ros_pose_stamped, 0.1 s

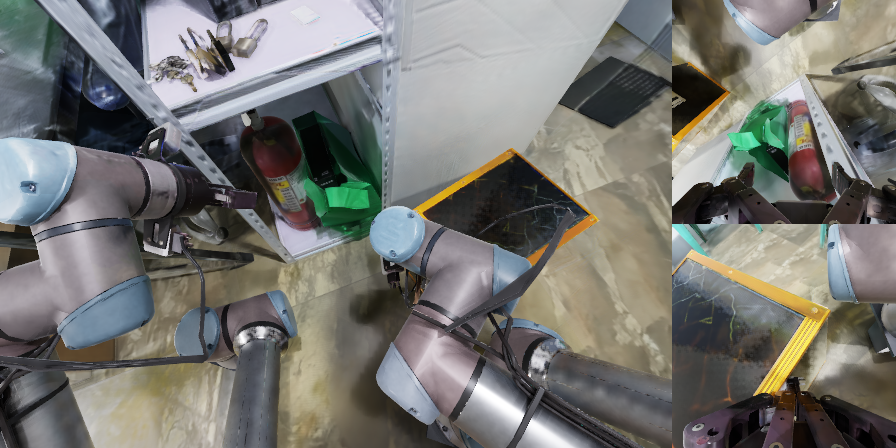R 278 -192 398, 21 -37 -91, -95 16 -28, 0. L 262 230 606, 49 -2 -87, 3 100 -1, 88. Camera 58 -90 1048, 37 23 -90, 26 -96 -14
right_pose: {position: {x: 0.2784, y: -0.1918, z: 0.3980}, orientation: {x: 0.612, y: -0.761, z: 0.212, w: 0.035}}
right_gripper: {position: 0.0000}
left_pose: {position: {x: 0.2620, y: 0.2296, z: 0.6056}, orientation: {x: 0.012, y: 0.968, z: -0.006, w: 0.252}}
left_gripper: {position: 0.0876}

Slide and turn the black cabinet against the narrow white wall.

right_pose: {position: {x: 0.2900, y: -0.2140, z: 0.3979}, orientation: {x: 0.604, y: -0.765, z: 0.220, w: 0.043}}
